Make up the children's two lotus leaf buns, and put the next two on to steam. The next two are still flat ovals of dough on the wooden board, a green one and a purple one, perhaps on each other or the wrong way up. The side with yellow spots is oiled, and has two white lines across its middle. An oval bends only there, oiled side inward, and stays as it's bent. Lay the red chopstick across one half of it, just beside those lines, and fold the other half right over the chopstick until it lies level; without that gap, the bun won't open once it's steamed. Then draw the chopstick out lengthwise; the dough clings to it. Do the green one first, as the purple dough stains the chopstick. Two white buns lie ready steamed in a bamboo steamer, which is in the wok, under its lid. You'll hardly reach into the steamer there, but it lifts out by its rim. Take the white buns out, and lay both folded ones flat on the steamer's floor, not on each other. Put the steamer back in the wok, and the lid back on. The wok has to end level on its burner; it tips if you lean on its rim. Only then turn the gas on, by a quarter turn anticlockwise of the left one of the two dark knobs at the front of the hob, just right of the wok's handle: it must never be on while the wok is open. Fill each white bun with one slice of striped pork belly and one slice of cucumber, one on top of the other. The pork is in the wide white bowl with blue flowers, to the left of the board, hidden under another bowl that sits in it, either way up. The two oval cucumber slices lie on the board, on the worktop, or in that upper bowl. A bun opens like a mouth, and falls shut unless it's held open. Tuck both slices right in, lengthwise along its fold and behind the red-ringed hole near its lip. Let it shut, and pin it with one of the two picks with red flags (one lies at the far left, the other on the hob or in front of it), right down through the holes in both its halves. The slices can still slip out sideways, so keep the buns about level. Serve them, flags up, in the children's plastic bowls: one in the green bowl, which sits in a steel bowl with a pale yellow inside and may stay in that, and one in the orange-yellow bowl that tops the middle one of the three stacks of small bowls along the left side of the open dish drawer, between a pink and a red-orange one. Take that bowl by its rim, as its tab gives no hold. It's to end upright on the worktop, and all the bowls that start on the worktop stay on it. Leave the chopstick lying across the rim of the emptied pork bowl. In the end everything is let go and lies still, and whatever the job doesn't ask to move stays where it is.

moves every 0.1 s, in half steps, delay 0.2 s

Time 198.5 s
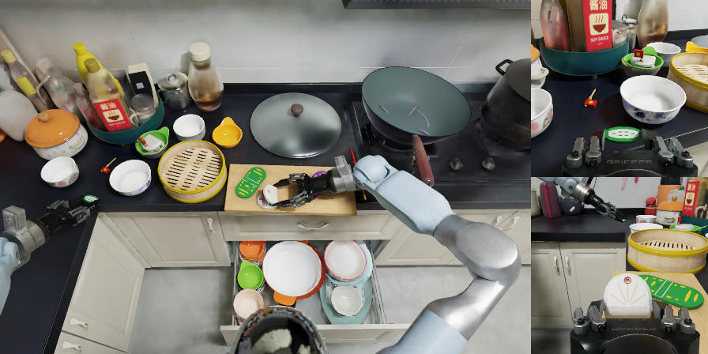C555 R506713381406535495496501600066e616656307 L372710379530551581594499465050e388627247

L544484500500514500490
L544486502500514500490
L560486501500518500490
L574482502502522500490
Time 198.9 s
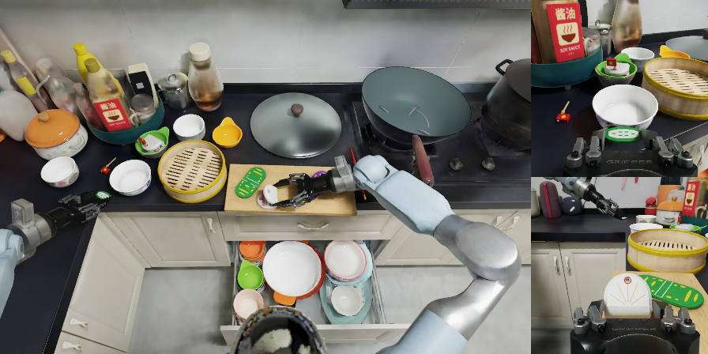C555 R506713381406535495496501600066e616656307 L383705380540550577589499455050e389626247

L546490500502514500490
L546494502500512500490
L562494501500518500490
L578492501500522500490
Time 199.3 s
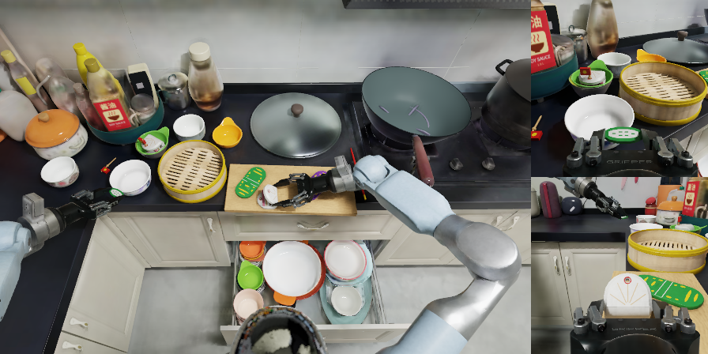C555 R506713381406535495496501600066e616656307 L394703380548550572584500445050e390626249

L546496500500512500490
L548498500500514500490
L562500501500518500490
L574500502502522500490
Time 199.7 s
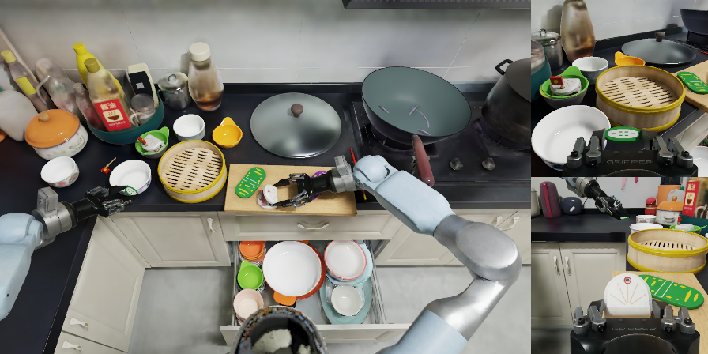C555 R506713381406535495496501600066e616656307 L406702380556549566576499436050e390625251

L548502500500514500490
L548502500500514500490
L562500501500518500490
L576500501500520500490
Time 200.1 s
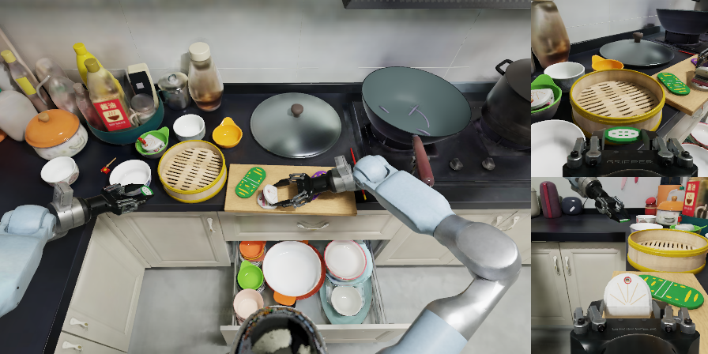C555 R506713381406535495496501600066e616656307 L418702381564549560569500427050e390626255

L548502500500512500490
L548502498500514500490
L562502499500520500490
L574500502502522500490
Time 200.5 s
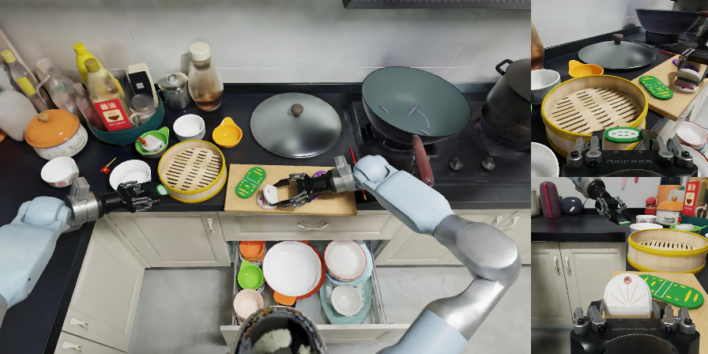C555 R506713381406535495496501600066e616656307 L430702381570549552560499420050e391626259

L544500502502512500490
L546502500500514500490
L562504499500518500490
L576504501500522500490
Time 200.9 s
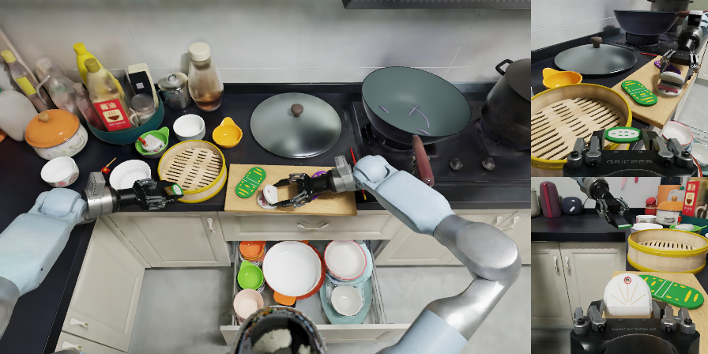C555 R506713381406535495496501600066e616656307 L441702381576548544550500414050e392626265

L546504500500514500490
L544504502500512500490
L560506501502518500490
L576506499502522500490
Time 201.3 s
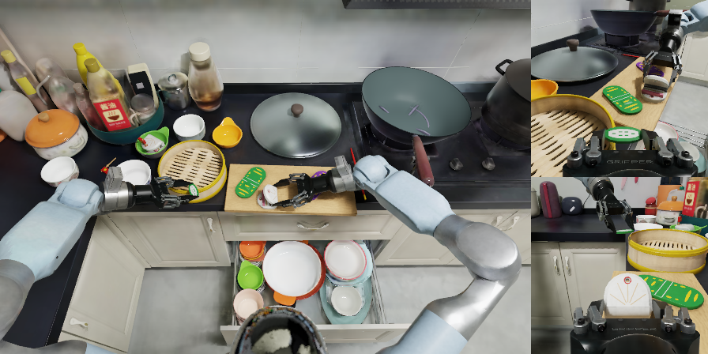C555 R506713381406535495496501600066e616656307 L453702381580548535541500409050e394626272

L544506500500512500490
L544504502500512500490
L560506503500518500490
L576508501500522500490
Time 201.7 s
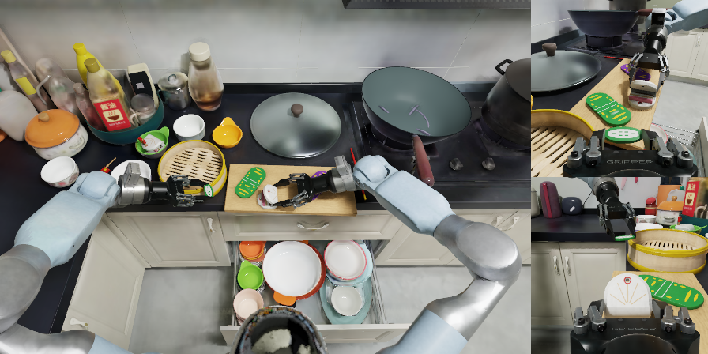C555 R506713381406535495496501600066e616656307 L464703381584548527530500405050e397627279

L546506502500512500490
L544506502500512500490
L560506501502518498490
L576508499502522498490
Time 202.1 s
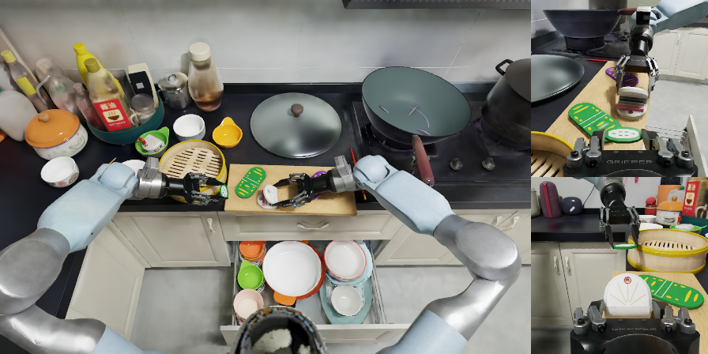C555 R506713381406535495496501600066e616656307 L476705381586548517519500402050e401628287

L544506502500512500490
L544510502500510500490
L558514503500512500490
L568520498500514500490
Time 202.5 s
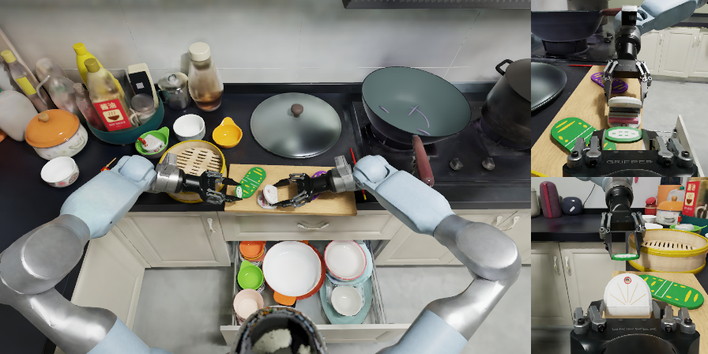C555 R506713381406535495496501600066e616656307 L487706381588547508509501400050e406629295

L562524501500508500490
L562530503
L550526500
L538516497
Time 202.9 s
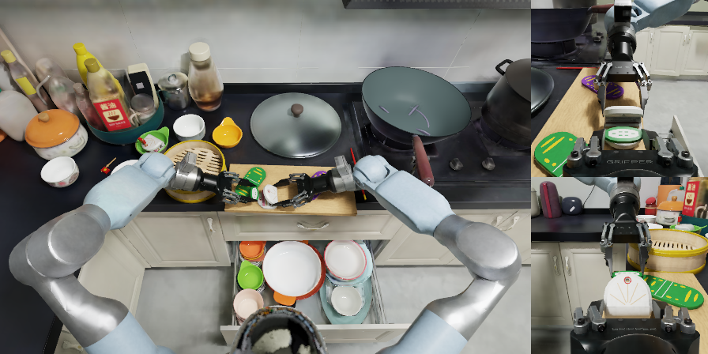C555 R506713381406535495496501600066e616656307 L500711382588547503503501400050e412630302

L532510501
L526506498
L516504497e498504502
L506500499500500500514e494504501
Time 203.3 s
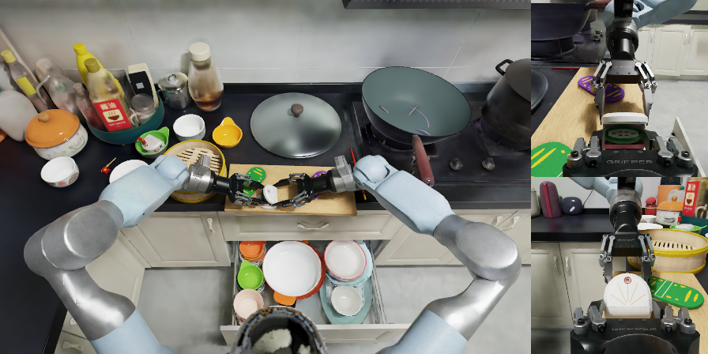C555 R506713381406535495496501600066e616656307 L507714381588547502502501400050e415631305

L502500500500500500511
L500500500500500500509
hold
hold
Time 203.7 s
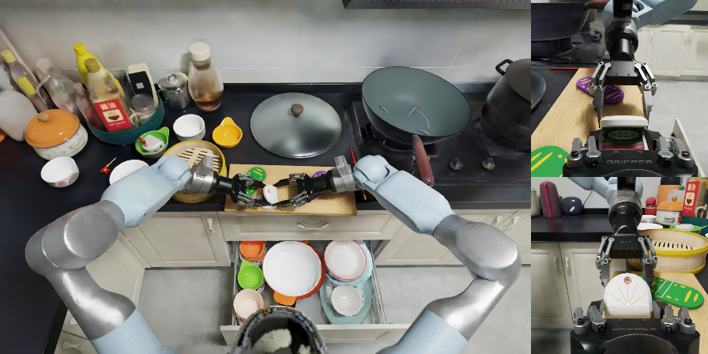C555 R506713381406535495496501600066e616656307 L508713381588547502502501400058e414631305

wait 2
L474488498
L452478498
L446474503
L470486503
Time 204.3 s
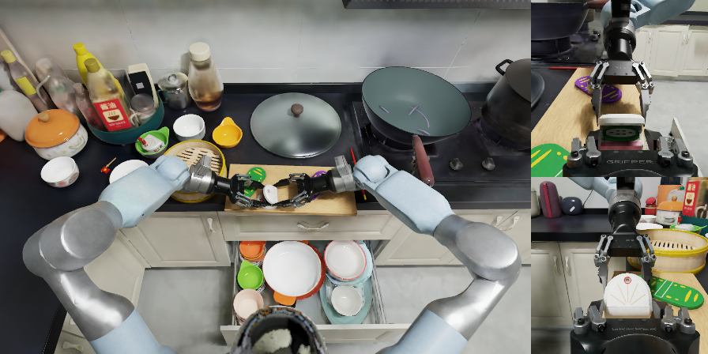C555 R506713381406535495496501600066e616656307 L503712381588547502502500400058e413631304

L458476500
L436460498
L450466506
L482488506
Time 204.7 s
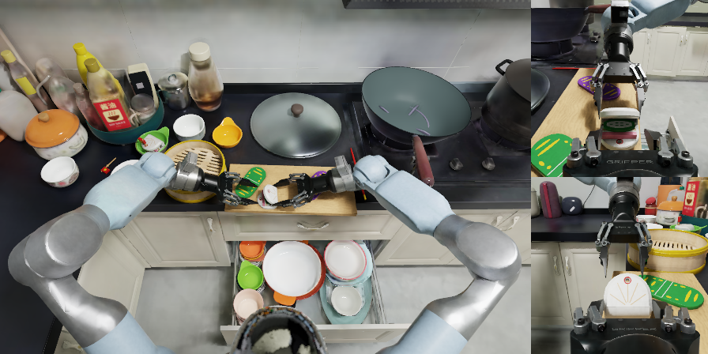C555 R506713381406535495496501600066e616656307 L493706381588547502502500400058e409631300

hold
hold
R500500500501500490490 L472490504500494500484
R498500500502500480490 L443480509498486502484
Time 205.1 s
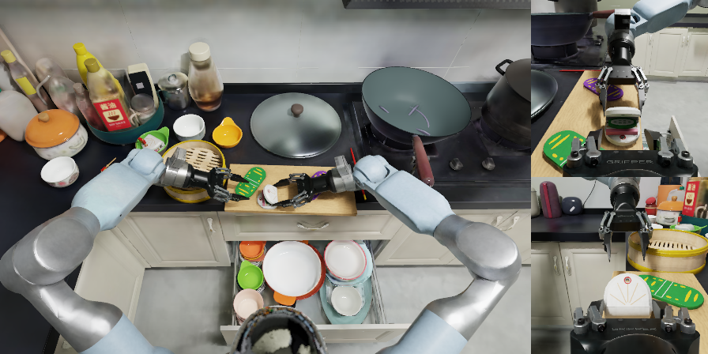C555 R506713381406535495496501600066e616655307 L492705381588547503503501400058e406630297

R498500500502500474490 L429474512498482502488
R498500500501500484490 L459482508500490502495
R498500500503500484490 L457490508500490502500
R500502502502502478490 L441494509500486502500
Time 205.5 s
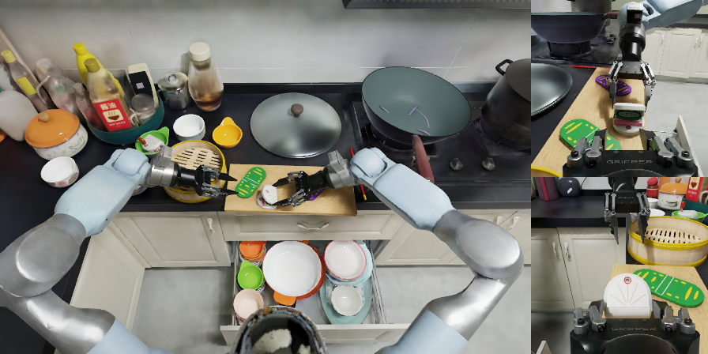C555 R505713380412548495495501600066e613650307 L481701383587548510512500401044e402629291

R498502502502502474490 L425490515500480500500
R500500502501500486490 L455494508500488500500
R502500502503500484490 L457496508500490502500
R504502502502500478490 L441500511498486502500
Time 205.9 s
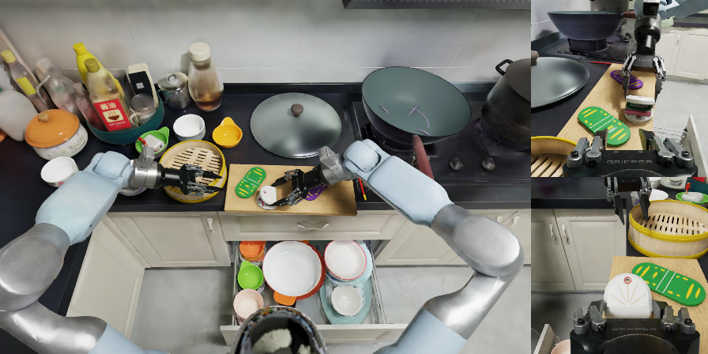C555 R505713380420559496496501600066e609643307 L469700385586548519521499402043e399629286

R500502502502500474490 L423498515498480502500
R502500504501502484490 L453498510500488502500
R502500504501500484490 L455496510500488502500
R502502504502500478490 L439500511500484502500e478508476
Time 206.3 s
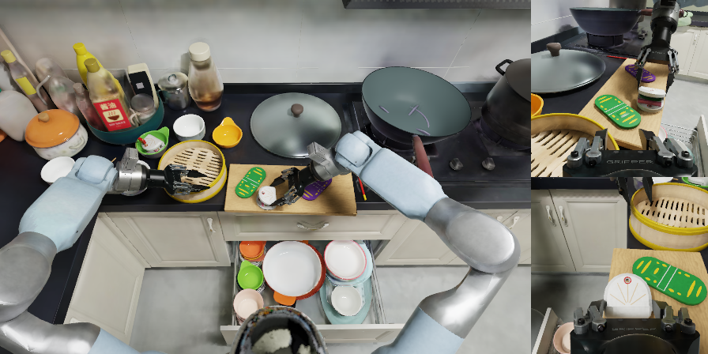C555 R505713380429570496496501600066e603638307 L458700387583550526531499405043e395629282

R500502502502500474490 L423498515500482502500e475512470
R504500504501502484490 L455496510500490500500
R504500504501502484490 L455496510500488500500
R504502504502500478490 L439498511500484502500
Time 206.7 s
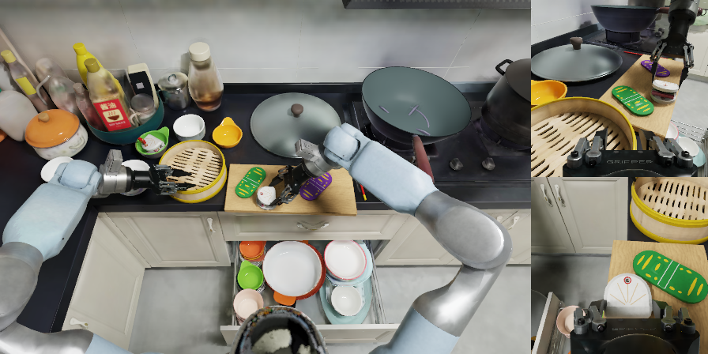C555 R504713380440580497496501600066e596632307 L447700390579551534540499408043e392630277

R500502502504500474490 L423498515500482502500
R502500504501502484490 L453496510500488502500
R504500504499500494518 L453498510500488502500
R504500504500500500518 L439498511498486502500
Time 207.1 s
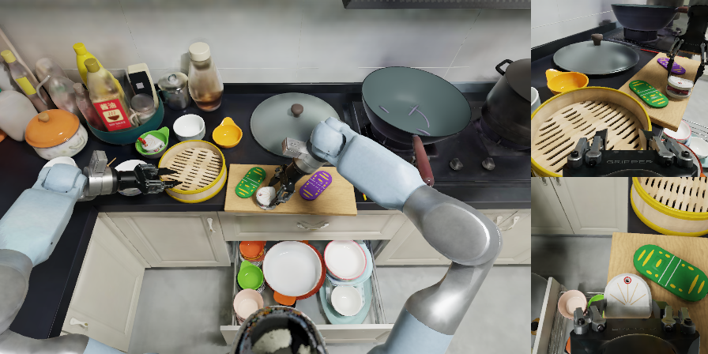C555 R504714380452588497496501600066e590628307 L435700392575552541549498413043e390631274

R502500504500500500515 L423500515498482502500
R500498502500500502505 L453498508500488500500
L453496508500488500500
L437496512500484502500
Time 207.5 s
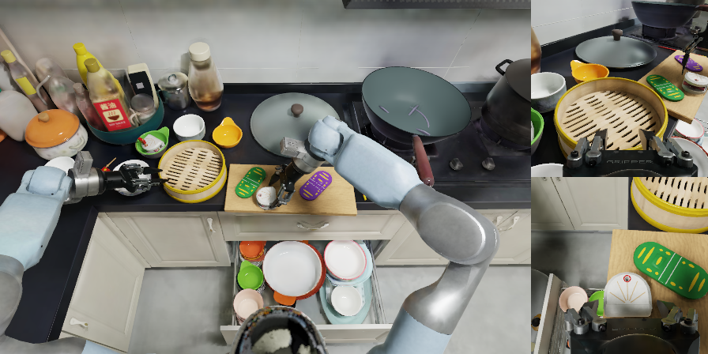C555 R505714380452588497496502600082e588628308 L424701394570553547557498418043e389632272

R498496502 L423496517500480502500
R498496502 L453496510500488500500
L453496510500488500500
L437498512500484502500
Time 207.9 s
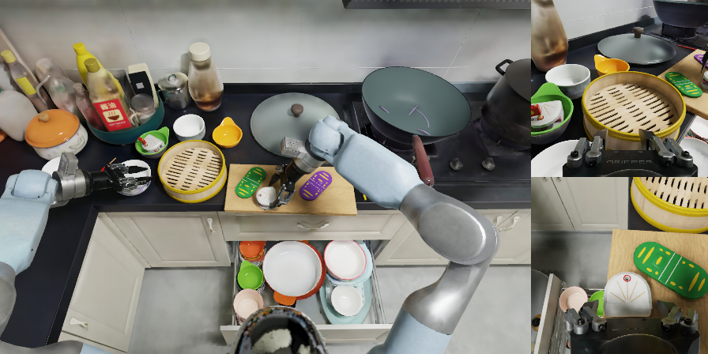C555 R505714380452588497496502600082e589628308 L412701396564554554565498424043e387633270

L421498515500482502500
L453496508500488502500
R522486502501500508500 L453498510500488502500
R544472502500500518500 L439498511500484500500
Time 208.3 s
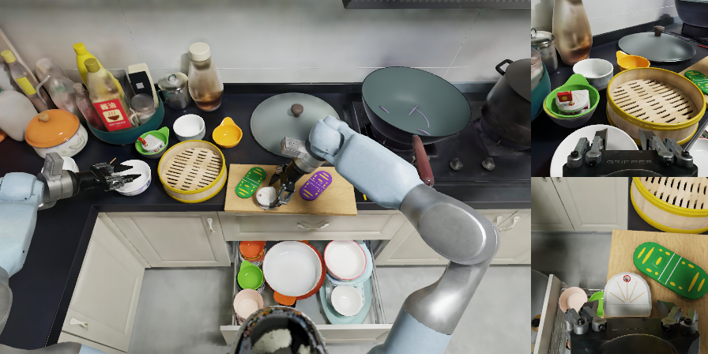C555 R505714380452588497496502600082e591629307 L401701398558555559572499431043e386633269

R558466503500502522500 L423498515500482502500
R536484501499502512500 L451500508498488502500
R512496497 L451500510498488500500
R497500494 L437502512500484500500
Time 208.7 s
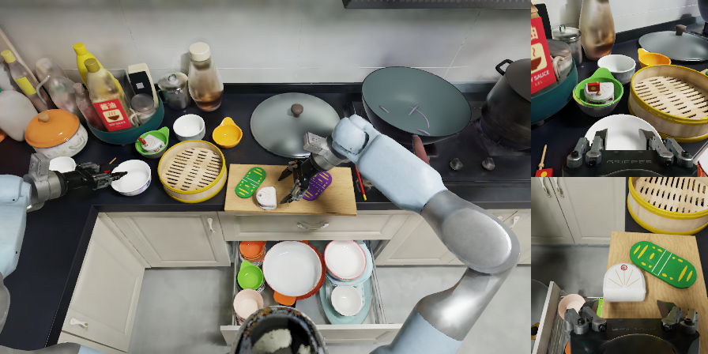C555 R514708382441581498497501600082e598631304 L389700400552556564578499438043e386634269

R498500496 L423506513500480502500
R498500496 L453504508498488502500
R498500496 L457514508498488502500
R498500496 L447528509500484502500
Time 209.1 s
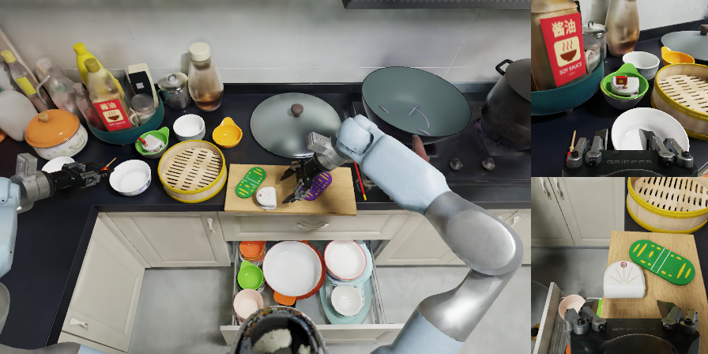C555 R514708381441581498497501600082e599631304 L378701402545557569584499446043e385636270

L441536509498482500500
L460526505498488500500
L470522505500490502500
L474524504500490500500
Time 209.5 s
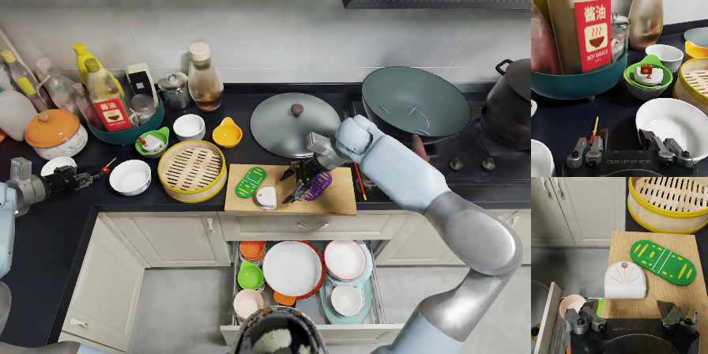C555 R513708381442581497497501600082e599631304 L367707404536558573590500456043e384638271

L478528502498492500500
L482524502500494500500
L484518501500494500500
L488516501
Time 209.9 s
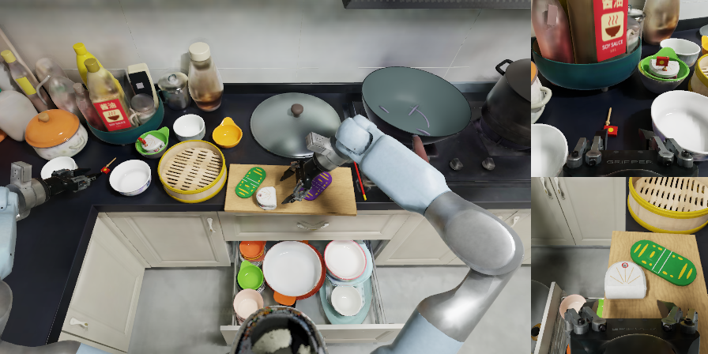C555 R513708381442581497497501600082e599631304 L363711404532558575592500460043e383639271

L492510503500496500500
L490508503
L494508503
L492508501500496500500
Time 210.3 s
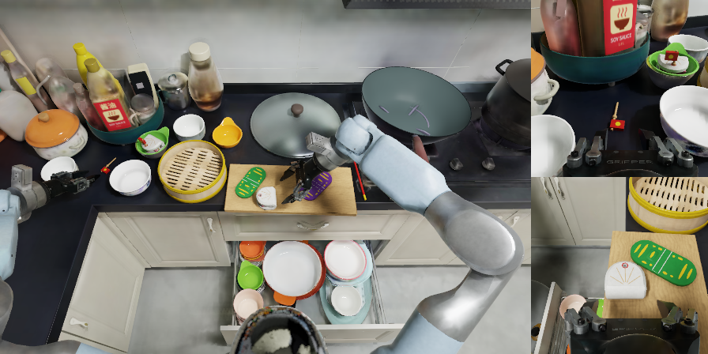C555 R513708381442581497497501600082e599631304 L361714405530559575593500462043e382640272

L494506503
L496504500
L496502500
hold
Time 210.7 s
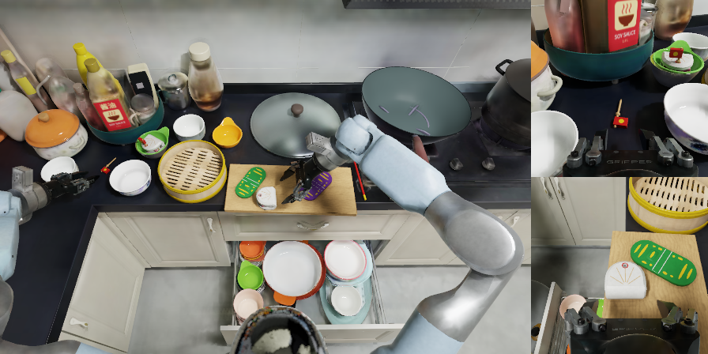C555 R513708381442581497497501600082e599631304 L360715405529559575593500464043e382641272

hold
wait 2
L510516525
L518532549
L518538547
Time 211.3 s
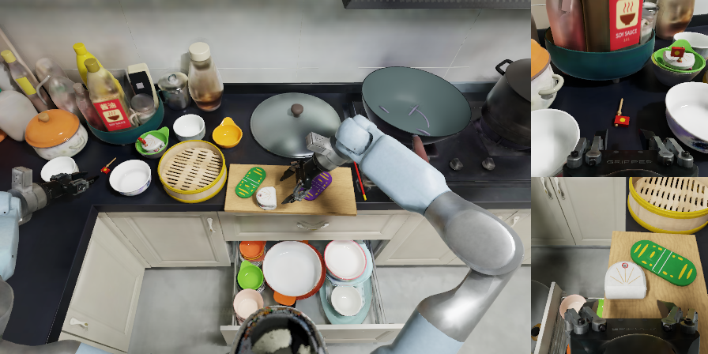C555 R513708381442581497497501600082e599631304 L360716407529558576593500464043e382642274

L513530539
L511526535
L508518523
L503510512
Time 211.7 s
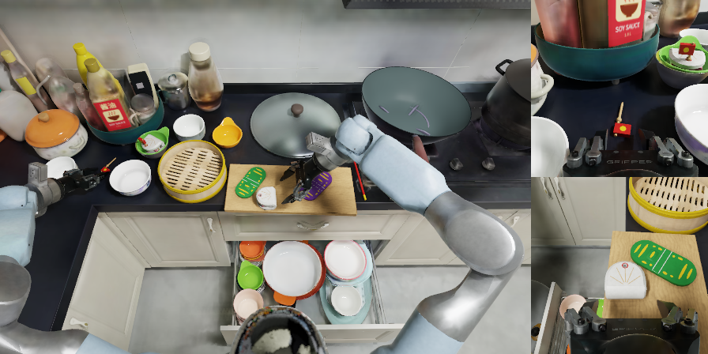C555 R513708381442581497497501600082e599631304 L364723415529559576593500464043e383645281

L499500506500500500460
L500500502500500500460
L500500500500500500469
L500500500500500500476
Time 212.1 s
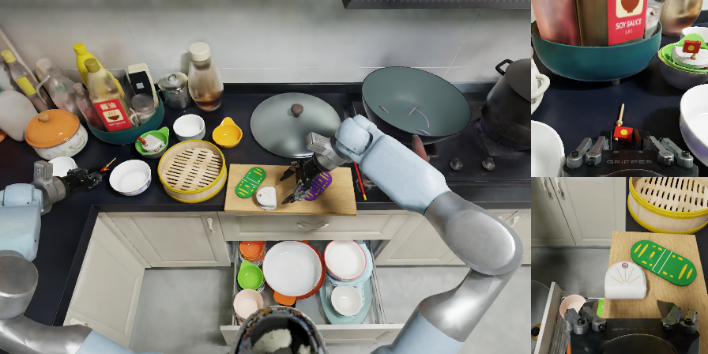C555 R513708381442581497497501600082e599631304 L364724417529559576593500464025e384646283

L500500500500500500476
L500500500500500502476
L500466500
L500430500
L500440504
L498476502
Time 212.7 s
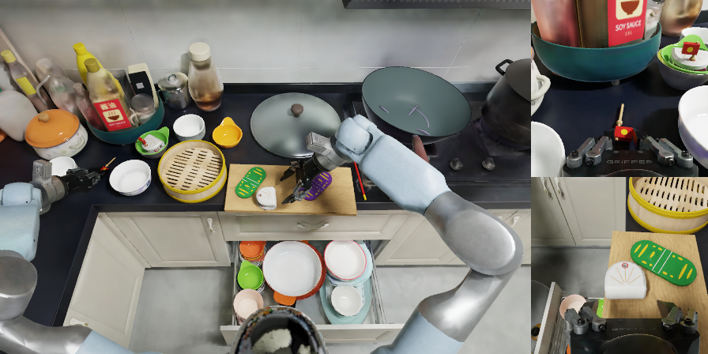C555 R513708381442581497497501600082e599631304 L364718416529559575593500464025e384645283

L498504496
L498504498
hold
hold
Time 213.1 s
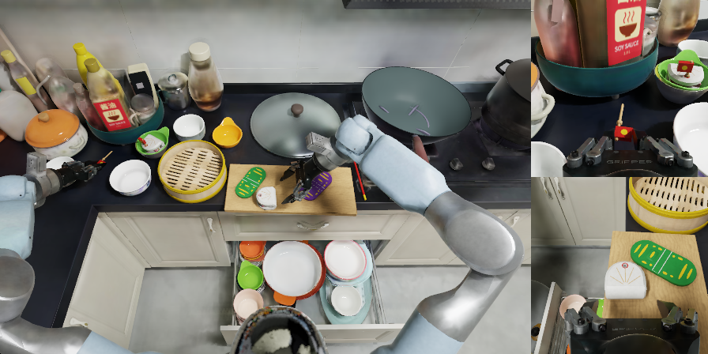C555 R513708381442581497497501600082e599631304 L363715416528559576594500465025e386640280

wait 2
L498466498498490500490
L498430500498480500490
L506398503504478500490
L506404501502478500490
L504412498500476500490
L504408500502476500490
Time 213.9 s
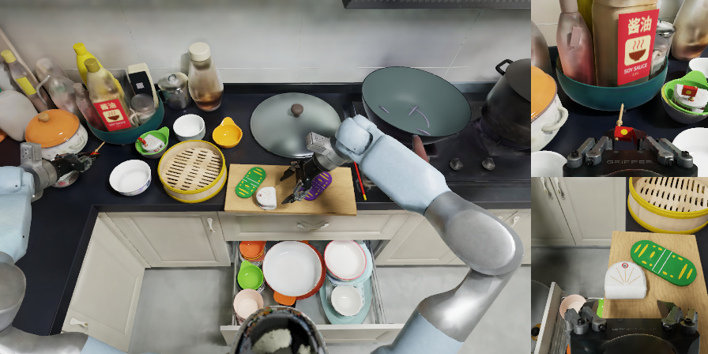C555 R513708381442581497497501600082e599631304 L363698417514559579598500482025e389633275

L506444499505514536490
L504482500506550574490
L498506496505558584490
L496504498507558584490
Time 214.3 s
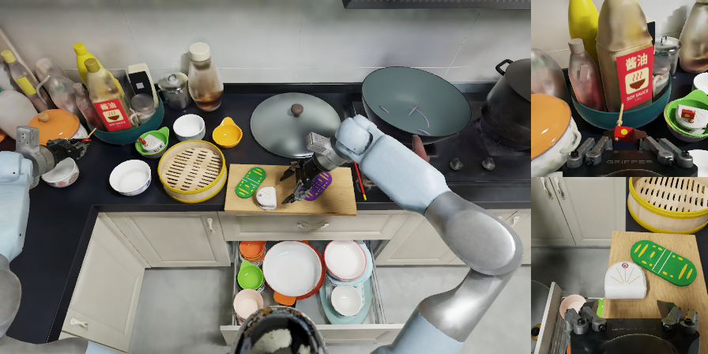C555 R513708381442581497497501600082e599631304 L364688417508559580592527471025e394626273

L500502498507560584490
L498504498507558584490
L496502498507558586490
L498502498505558586490
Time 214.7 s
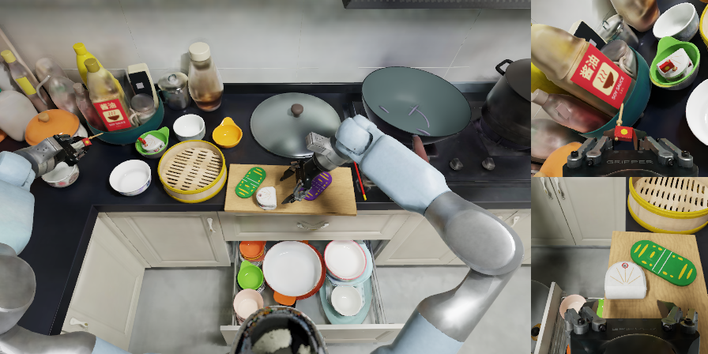C555 R513708381442581497497501600082e599631304 L364687417506558581538574444025e400622277

L500504498505558584490
L500504498507558584490e509496507
L498504498507558584490e494502497
L504496502509564586490
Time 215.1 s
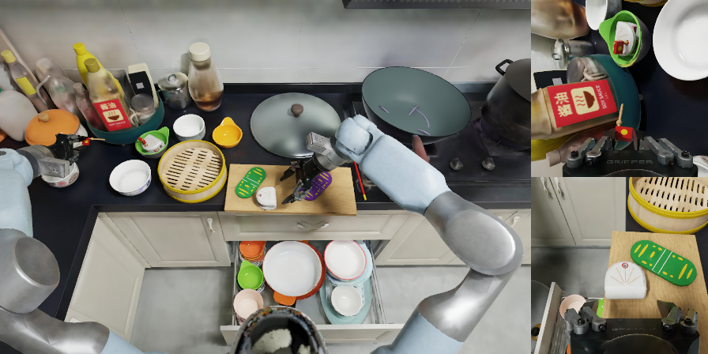C555 R513708381442581497497501600082e599631304 L363688417504558581463576447025e406619281

L510494501508568592490
L508496499508570596490
L508500499508568594490
L504504498506564588490
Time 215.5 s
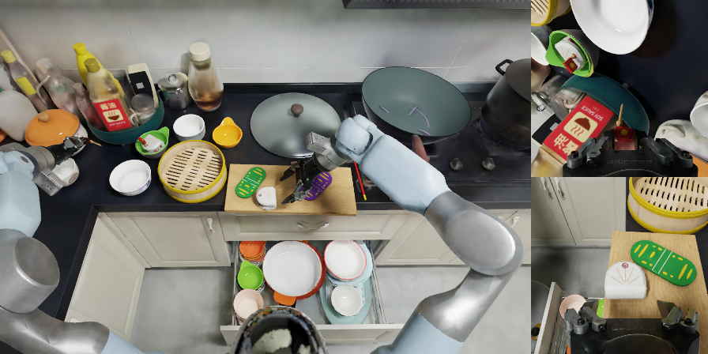C555 R513708381442581497497501600082e599631304 L364687417504556583409536481025e407619282

L533506491500544548490
L559504485495524512490
L573500482494520503490
L547498488498512502490e524486498
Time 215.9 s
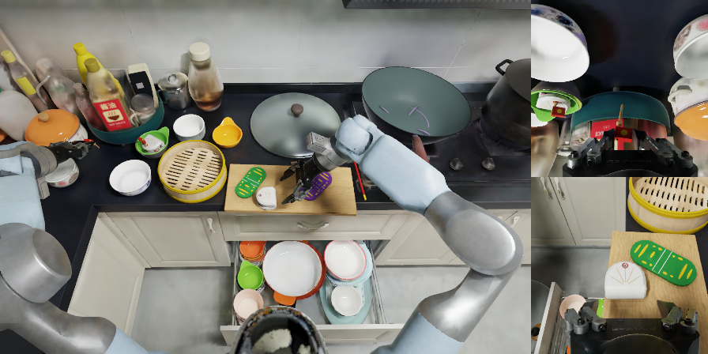C555 R513708381442581497497501600082e599631304 L370689415510557581401498514025e412617284

L547498488498512500490e524486500
L563504483494518501490
L573502482494520503490
L547496490498512502490
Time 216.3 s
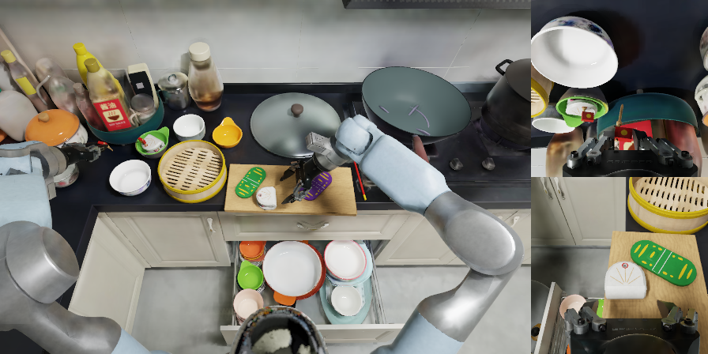C555 R513708381442581497497501600082e599631304 L382689412519560578403497525025e416615283

L549496488496512500490
L563500483494518501490
L577498483496522502490
L547498490498512500490
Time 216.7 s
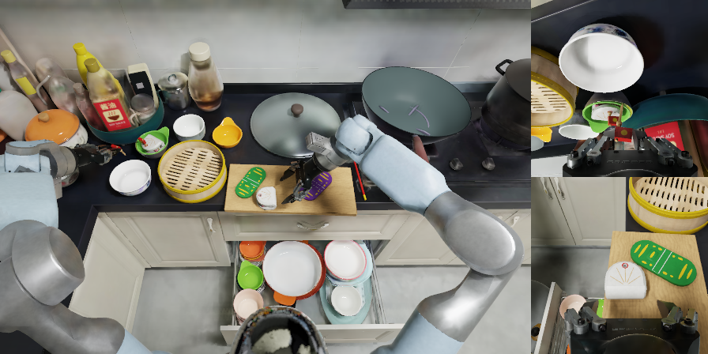C555 R513708381442581497497501600082e599631304 L393690409526563573407497536025e419613282

L549498490496512500490
L563500485494518501490
L579498483494522503490
L547498490498512500490
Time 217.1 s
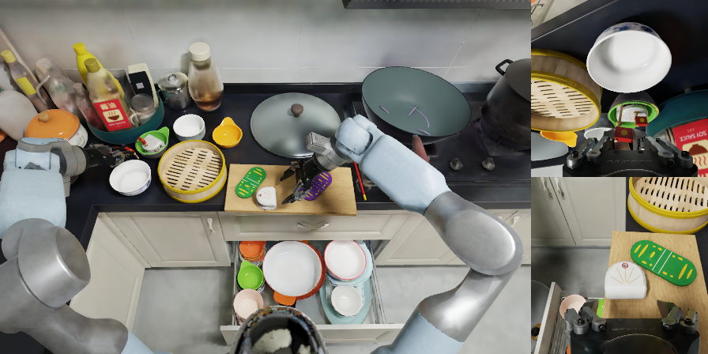C555 R513708381442581497497501600082e599631304 L404690407533565568411497546025e422611282

L549498488498512500490
L563500483496518500490
L579498481494522503490
L547496490496512502490
